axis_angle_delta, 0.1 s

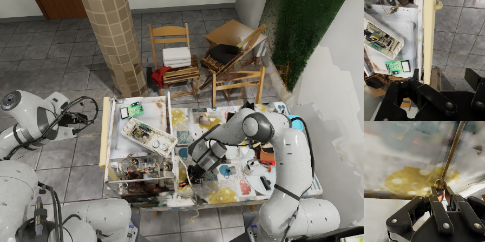R 291 12 28, -32 54 -78, -91 -42 8, 24. L 387 514 526, 36 -8 -93, -14 98 -14, 89. Camera -137 34 1319, 56 1 -83, 0 -100 -1

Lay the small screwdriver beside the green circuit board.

right position: 0.6 -1.0 0.2; rotation: -0.54 0.27 -0.79 0.7; gripper: 0.0
left position: 0.0 0.0 0.0; gripper: 8.9
